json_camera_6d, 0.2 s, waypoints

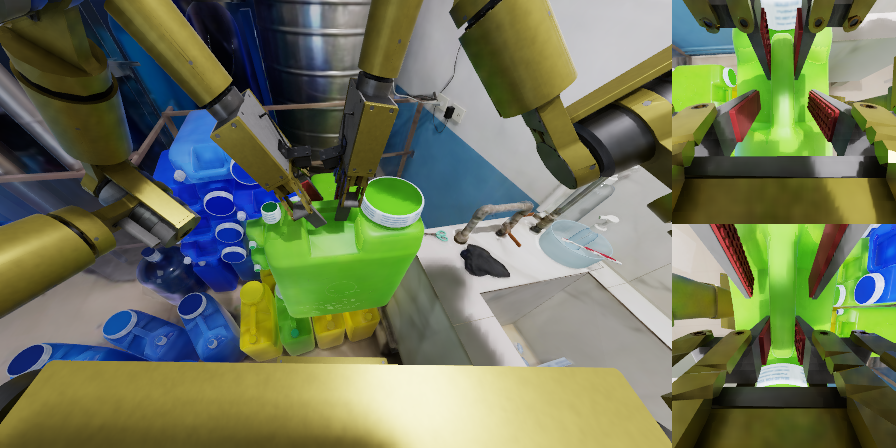R 9 -30 407, -18 66 73, -14 -75 65, 22. L -36 -28 397, 45 54 71, 13 75 -65, 53. Base. Camera 1420, 2 -66 -75
{"right": {"position": [0.009, -0.030, 0.407], "rotation": [-0.974, -0.015, -0.224, -0.138, -0.749, 0.648], "gripper": 0.022}, "left": {"position": [-0.036, -0.028, 0.397], "rotation": [0.885, -0.383, -0.265, 0.131, 0.751, -0.648], "gripper": 0.053}, "base": [0.000, 0.000, 0.000]}

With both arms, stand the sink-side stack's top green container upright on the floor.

{"right": {"position": [0.009, -0.030, 0.406], "rotation": [-0.975, -0.020, -0.222, -0.133, -0.750, 0.648], "gripper": 0.000}, "left": {"position": [-0.041, -0.033, 0.391], "rotation": [0.878, -0.394, -0.274, 0.136, 0.752, -0.645], "gripper": 0.054}, "base": [0.000, 0.000, -0.001]}
